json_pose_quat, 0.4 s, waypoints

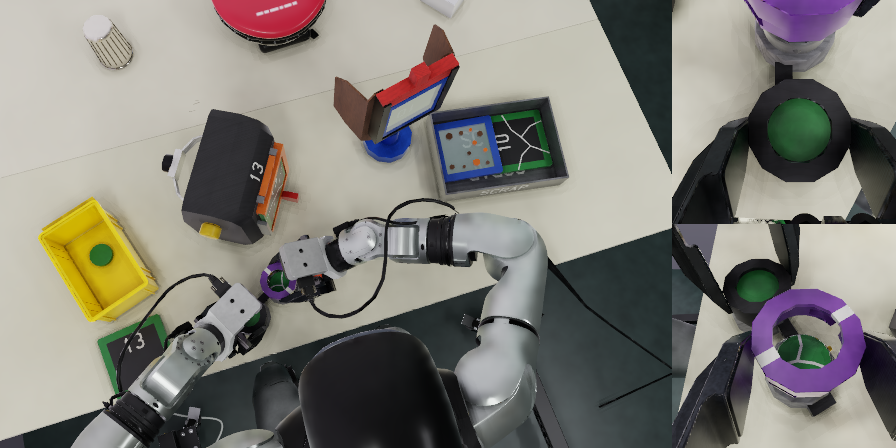R 226 65 67, -3 85 -53, 100 3 -1, 54. L 192 129 37, 27 -48 -84, -87 -50 1, 54. Camera 81 20 955, 23 -7 -97, -28 -96 0
{"right": {"position": [0.226, 0.065, 0.067], "rotation": [0.351, -0.610, -0.626, -0.335], "gripper": 0.054}, "left": {"position": [0.192, 0.129, 0.037], "rotation": [0.146, 0.829, -0.481, 0.246], "gripper": 0.054}}

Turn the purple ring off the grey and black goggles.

{"right": {"position": [0.241, 0.041, 0.073], "rotation": [0.359, -0.608, -0.624, -0.336], "gripper": 0.013}, "left": {"position": [0.192, 0.129, 0.036], "rotation": [0.146, 0.829, -0.480, 0.246], "gripper": 0.070}}
